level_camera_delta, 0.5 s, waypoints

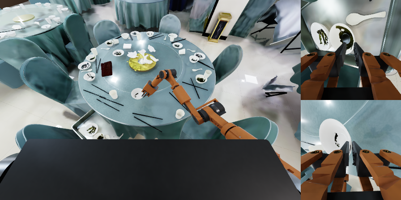R -52 717 504, -39 90 17, 80 43 -41, 7. L -473 1045 183, -34 90 29, 66 44 -61, 19. Base. Camera 823, 1 84 54, 100 -1 0

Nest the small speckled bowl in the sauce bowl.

R500500500500500500493 L483395536497502497509 B500500500
